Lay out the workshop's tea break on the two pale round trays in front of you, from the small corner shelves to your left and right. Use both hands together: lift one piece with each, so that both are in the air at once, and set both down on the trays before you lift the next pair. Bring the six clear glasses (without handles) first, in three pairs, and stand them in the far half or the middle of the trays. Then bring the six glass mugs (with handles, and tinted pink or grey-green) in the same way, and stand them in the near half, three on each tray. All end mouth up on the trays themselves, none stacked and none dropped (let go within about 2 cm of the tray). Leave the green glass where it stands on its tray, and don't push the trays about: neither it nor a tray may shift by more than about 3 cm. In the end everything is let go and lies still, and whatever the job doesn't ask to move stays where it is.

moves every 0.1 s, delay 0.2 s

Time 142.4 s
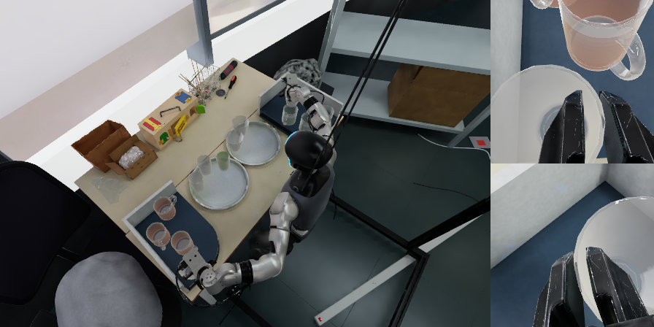C558 R547754513486565575592481533008e575728443 L448758307446565553573505568011e515732297

R503497501 L499494501
R502496501 L499495502
R501496501 L498495502
R501496501 L499496502
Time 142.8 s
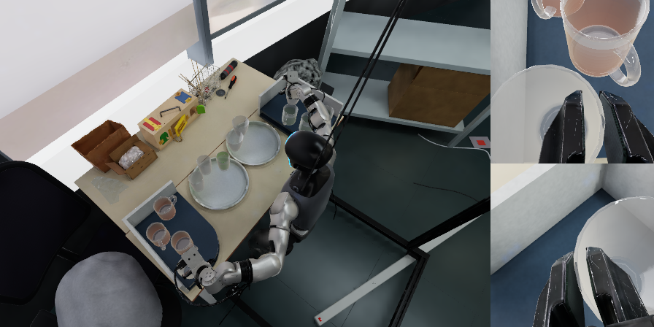C558 R548753513487565575592480533008e575727443 L448755307445564554573505568011e515731297

R500496501 L499497501
R499497501 L499497501
R499498501
hold
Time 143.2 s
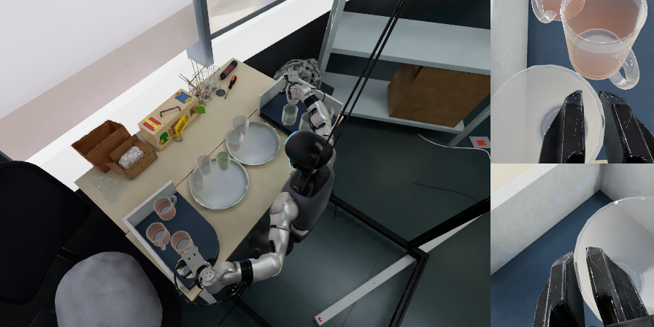C558 R548752513488565575592480532008e575727443 L448755307445563554573506568011e515731297

hold
hold
R495500497500497500493 L510498506499500498491
R490500494499495500493 L521496511499500496491
R484500490499492500493 L530495518499501495491
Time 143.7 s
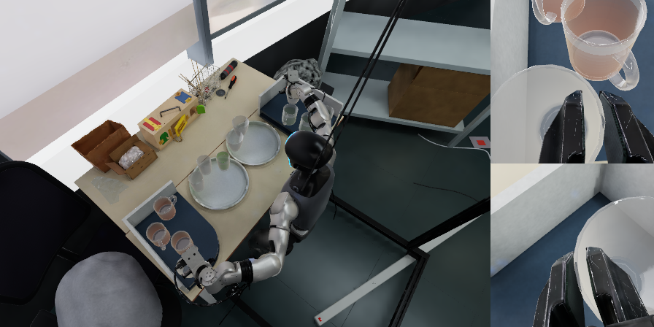C558 R548752513488564576592480532008e575726443 L448754307445563554573506568011e516731297

R482501488499492500493 L532493523500502496491
R481500488499491500493 L531493524500502497491
R480499487499491500493 L526496529500503498491
R478500485499489501493 L522498533501504499491
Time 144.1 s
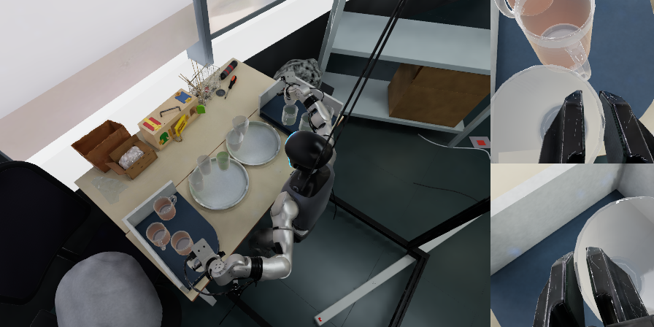C558 R543752510482565574589479541008e575727443 L459752315450567555575502566011e523731295

R477500485499489501493 L519500533501504499491
R478501484499489501493 L513502535502505500491
R479500484500490501493 L508503537502505502491
R477500483500489501493 L505505539502506502491
